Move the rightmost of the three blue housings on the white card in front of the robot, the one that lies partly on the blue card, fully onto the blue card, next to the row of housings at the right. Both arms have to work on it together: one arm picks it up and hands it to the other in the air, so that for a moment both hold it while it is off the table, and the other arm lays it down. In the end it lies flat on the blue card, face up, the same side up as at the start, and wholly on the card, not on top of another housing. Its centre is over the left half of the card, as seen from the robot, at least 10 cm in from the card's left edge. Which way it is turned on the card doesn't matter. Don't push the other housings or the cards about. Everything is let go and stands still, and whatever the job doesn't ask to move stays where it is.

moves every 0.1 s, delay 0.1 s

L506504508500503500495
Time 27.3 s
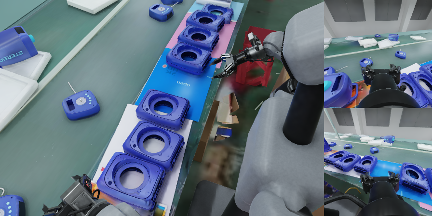C550 R553702474417555501500498600088e683676415 L426667315434557549559499581089e546606223

L513507517499506500495
L519511525499508500500e498491507
L521512528499509500500e497488509
L523514527498509499500
L522513528498509499500
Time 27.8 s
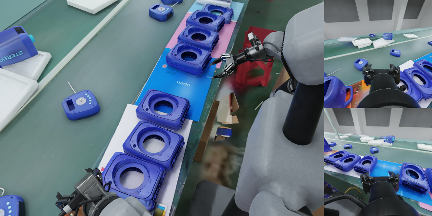C550 R553702474417555501500498600088e683676415 L434671325440558555568499574084e545604225

L522512529499509500500
L522513528499509500500
L523514528499509499500
L523513528499509499500
L523512528498509500500
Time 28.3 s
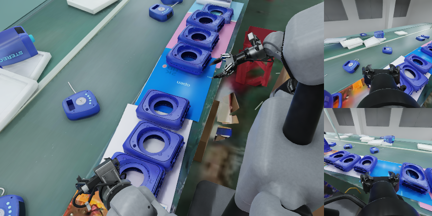C550 R553702474417555501500498600088e683676415 L444677339449559563578500563084e540603228

L523512528498510500500
L523513529499510500500
L522513528499509499500
L523514528498509499500
L522513528498509500500
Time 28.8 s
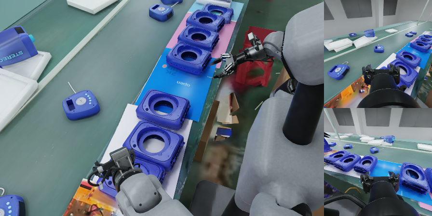C550 R553702474417555501500498600088e683676415 L455682353460561569587501550084e533601233

L523513528499510500500
L523513528499510499500
L523513528498509499500
L522513528498509500500
L523513528499509500500
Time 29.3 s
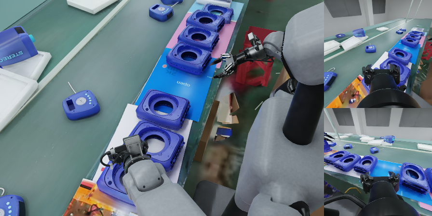C550 R553702474417555501500498600088e683676415 L465688367472563573594502535084e525597242

L523514527499509499500
L523513527498510499500
L522512528498510500500
L521512528499509500500
L522513528499509500500
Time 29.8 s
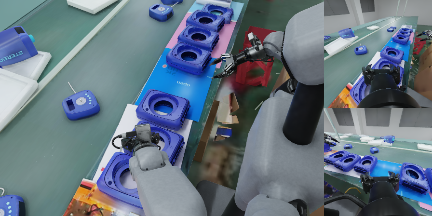C550 R553702474417555501500498600088e683676415 L476694380484564575598502520084e516594254

L522513527499509500500
L522512528499509500500
L521512527499509499500
L521512528499509500500
L521512528499509500500
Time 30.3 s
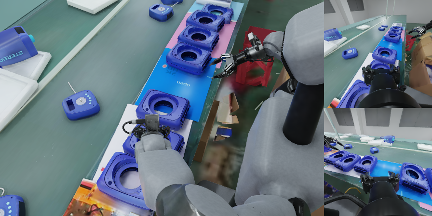C550 R553702474417555501500498600088e683676415 L487701394496566575600501505084e508594269

L522512528498510500500
L521512528499510500500
L521511528499509500500
L522512527499509499500
L522511528499509500500
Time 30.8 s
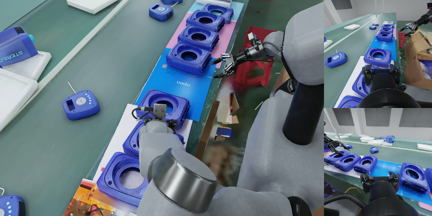C550 R553702474417555501500498600088e683676415 L498707408508567573599501488084e501596284

L520512528499509500500
L521511528499509500500
L512507518500505500500e489514513
L511506515500505500500e488516508
L511506516500505499500
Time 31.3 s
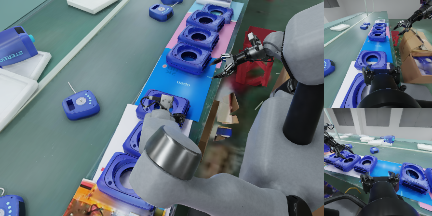C550 R553702474417555501500498600088e683676415 L507712419518569570597501475084e497600298

L513506517499505500500
L508504511499503500500
L507503509500503500500e489515501
L506504509500503500500e487519498
L506502509
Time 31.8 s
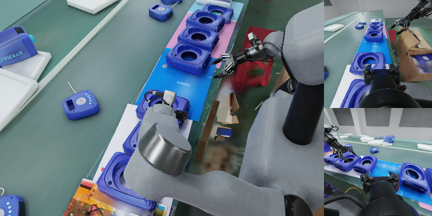C550 R553702474417555501500498600088e683676415 L512715425522570568595500468084e494605302

L504501508500502500500
L504502506
L505503506500502500500e491514500
L505503506500502500500e489518498
L503501506
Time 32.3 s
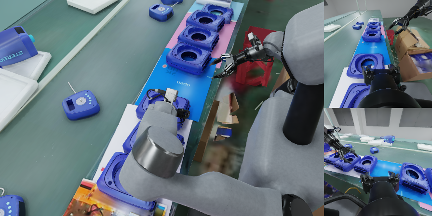C550 R553702474417555501500498600088e683676415 L514716428525570567594500465084e491610304

L501499504
hold
hold
hold
R491500497500502500476 L502508505497501500500
R482500495500505500476 L504517510495502501500
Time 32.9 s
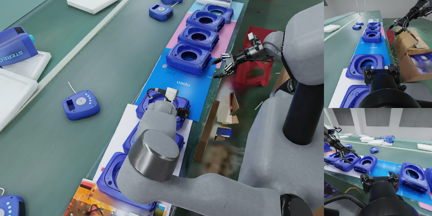C550 R552702475417555502501498600085e683676416 L515716429525570567594500465084e489613304

R475499490500505500482e499490510 L506520513496501502500
R473498489500505500495e499484514 L505520513496501501500e492522516
R474501488499505499500 L505518511e489528509
R474501488499505499500 L505515513
R473499488500505500500e494487521 L506515511
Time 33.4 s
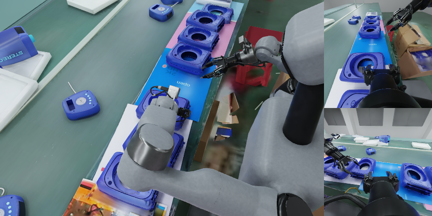C550 R541702472418556511513499599065e681674421 L517726435525575562593499463084e487620312

R474499488500505500500e494479524 L505515511e493524507
R475502488500505498500 L504513510e491527503
R475500489500505499500 L505511509
R474499488499505500500e484487532 L501506505501499500460
R474500489499506500500e481482535 L501502502500500500460e495515496
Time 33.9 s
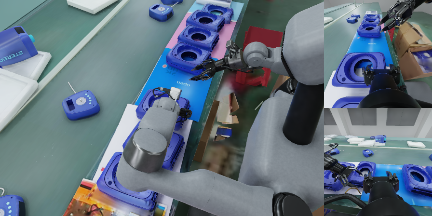C550 R528702468420556520524500597065e676669434 L519732439525574562593499463079e485630316

R474501489500506499500 L501500500500500500460e494516493
R474501488500505499500 L501499501501500499460
R475499489500504500500e470481536 L500499501501500500460
R477499490500505500500e468478534 L500499500500500500460
R488502494 L500490500500500500460e497505494
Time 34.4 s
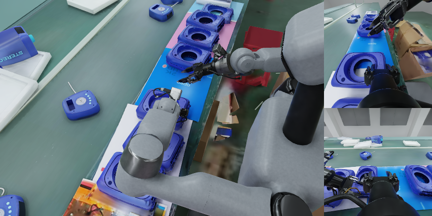C550 R515701464423556529536500593065e664662451 L519733440525574562593499463049e483634314

R496501495 L500482501e498500492
L501474506
L501474508
Re500491501 L501477508
Re500490501 L501484506
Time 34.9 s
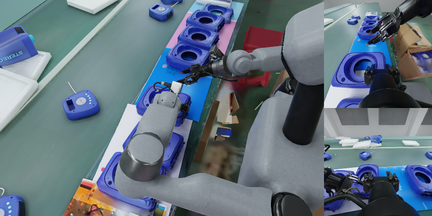C550 R513701463424557531537500593065e660659456 L520725440525575561593499463049e483632313

L501486507
L501488506
L501488506
L501490505
L501492505
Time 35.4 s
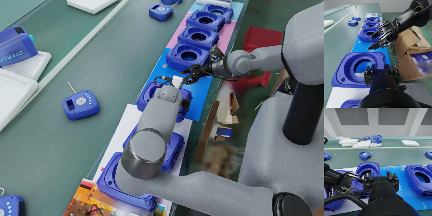C550 R513702463424557531537500593065e660657456 L520720442525575561593499463049e484629314

Re499490501 L500492505e504492503
Re499489501 L500492504e504491503
L499493504
L499495503
L499496503
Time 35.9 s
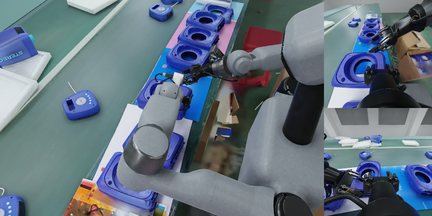C550 R513702463424557530537500593065e660654456 L521717444525575562593499463049e485626315

L499497502
L499497502
L499498502
L499498502
L500498501
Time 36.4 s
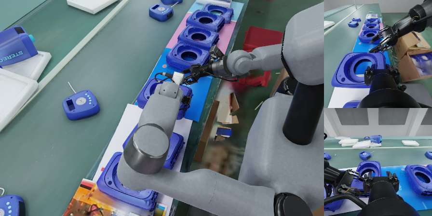C550 R513702463424557531537500593065e659654456 L521717444525575562593499463049e485626315

hold
hold
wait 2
R497509502497499494500
R493517504495499488500
R489517511497500491500
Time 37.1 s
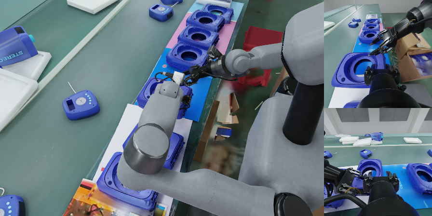C550 R512705462427563527536501593065e657654458 L521717444525574562593499463049e485626315

R488515511499501495500
R494512508500501497500
R494511505
R493511506
R493511505
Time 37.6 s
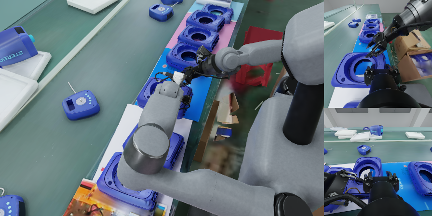C550 R508711465431568526536500593065e648653464 L521717444525574562593499463049e485626315

R495508505
R498505504
R498505503
R497505503
R497505503
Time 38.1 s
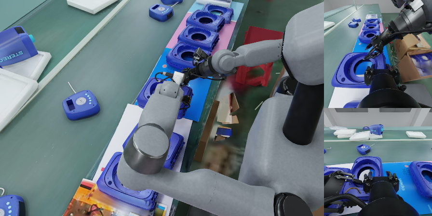C550 R505714466431568526536500593065e645653466 L521717444525574562593499463049e485626315

R497504503
R498504503
R498505503
R499504503
R499502502500500500460
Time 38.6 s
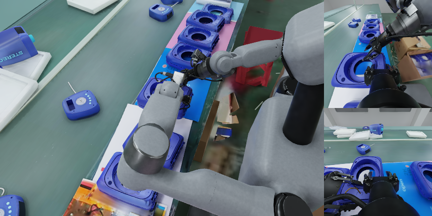C550 R504716466432568526536500593065e643653467 L521717444525574562593499463049e485626315

R500500502500500500460
R500501502500501500460
R500501502500501500464
R500500501500500500467
R501500501500500500467
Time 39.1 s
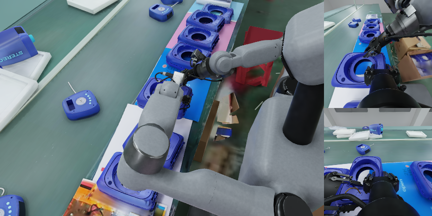C550 R503716467431568526536500593034e642653467 L521717444525575562593499463049e485626315

R501500501500500500467
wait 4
L500500500500500500532
L500500500500500500532
L499500500500500500528
R498497500 L499501499499500500510
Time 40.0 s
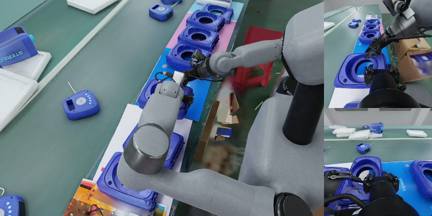C550 R504717467432569526536500593034e643653467 L521716444525574562593499463074e485626315

R498498500
R498498500
hold
hold
L498492494
L495482488
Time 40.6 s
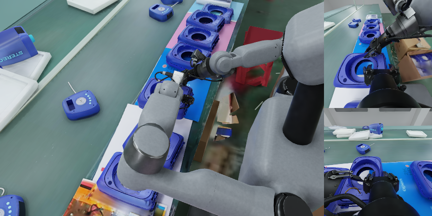C550 R504716467432568526536500593034e643653467 L521716444525575562593499463079e486625314

R504501510 L493473485
R508503521 L493470484
R513505532 L494469484502500500500e508474477
R514506535 L494469485504500499500e509474476
R515507536 L493471484504500499500
